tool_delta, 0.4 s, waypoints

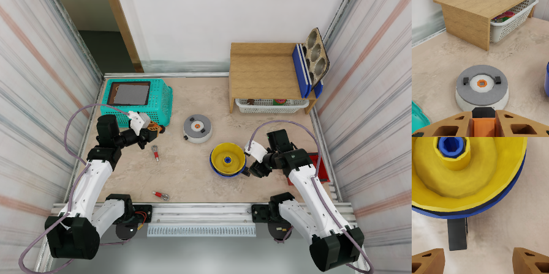R 186 834 340, -35 89 30, 56 -6 83, 46. L -199 738 451, 74 33 58, 62 -1 -79, 14. Camera 960, -1 88 48, 100 1 0

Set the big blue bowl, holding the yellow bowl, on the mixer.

R481477499509493500499 L500500500500500500486
